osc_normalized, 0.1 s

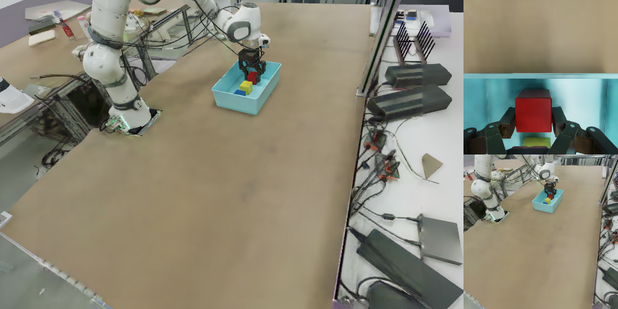R 437 468 29, -3 3 -100, 100 -4 -3, 51. Camera 886 -596 734, -35 56 -75, 90 41 -11

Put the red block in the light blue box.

[-0.001, 0.002, -0.001, 0.000, 0.000, 0.000, -1.00]
